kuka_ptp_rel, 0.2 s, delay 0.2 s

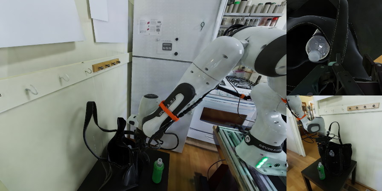R joints 30 40 -19 -117 41 159 -63, 592 103 303, 10 7 -99, -66 75 -1, 43. Camera 480 556 879, 21 -88 -44, -96 -26 7

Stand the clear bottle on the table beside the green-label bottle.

PTP_REL {A1 -2.06, A2 1.33, A3 0.26, A4 2.76, A5 -0.60, A6 -1.61, A7 -2.45}
GRIP(42.5)
